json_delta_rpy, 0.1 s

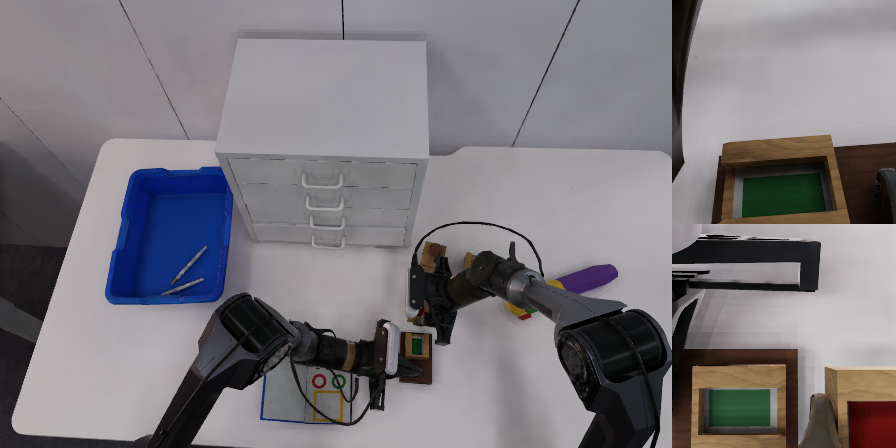R 308 -116 66, 3 42 -91, 100 -6 0, 46. L 197 -101 28, -9 -90 -43, -99 10 -1, 0. Camera 1 7 1014, 46 4 -89, 2 -100 -4

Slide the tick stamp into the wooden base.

{"right": {"position": {"x": -2.6, "y": 0.3, "z": -0.9}, "grip": 0.00}}
